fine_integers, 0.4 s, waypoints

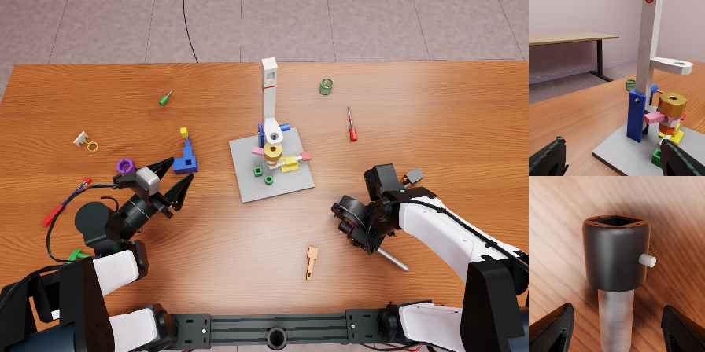R 206 -213 20, -3 8 -100, 79 -60 -8, 53. L 320 206 189, 75 -66 0, -66 -75 1, 58. Camera 58 35 795, 37 -1 -93, -2 -100 1
20622,-21284,2049,-27364,-13538,-130,5252,32000,20645,18925,18094,-6657,17948,5750

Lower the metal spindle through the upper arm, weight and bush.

20525,-21302,1929,-27387,-13510,35,993,32001,20646,18927,18092,-6676,17944,5782
